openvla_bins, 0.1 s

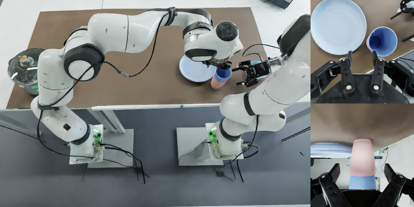R 446 -148 993, -90 25 36, 9 91 -40, 88. L 292 -183 881, 20 13 97, 90 36 -23, 47. Camera 930, 0 -40 -92

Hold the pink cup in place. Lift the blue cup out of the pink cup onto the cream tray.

127 128 128 128 128 128 254 129 128 129 128 128 128 133
